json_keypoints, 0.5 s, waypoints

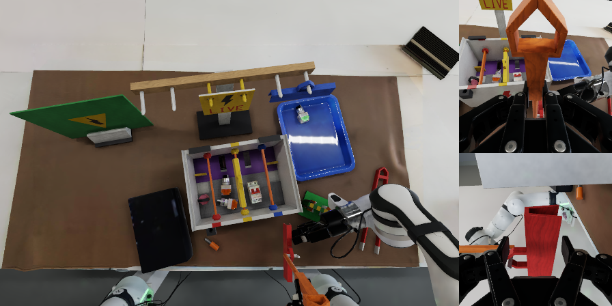R 282 -199 166, -35 94 -7, -1 -8 -100, 65. L 236 -152 379, 81 -3 -58, 2 -100 8, 20. Camera 454 18 866, 15 -2 -99, 0 -100 2
{"right": {"points": [323.8, -310.8, 175.1, 282.5, -195.2, 208.8, 282.0, -201.9, 124.0]}, "left": {"points": [138.0, -147.9, 449.0, 236.0, -171.9, 381.1, 235.3, -131.8, 377.8]}}

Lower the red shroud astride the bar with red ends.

{"right": {"points": [334.2, -335.9, 176.0, 292.8, -220.6, 211.0, 292.3, -226.7, 125.5]}, "left": {"points": [138.0, -148.0, 448.9, 235.9, -162.0, 380.3, 235.5, -141.7, 378.6]}}
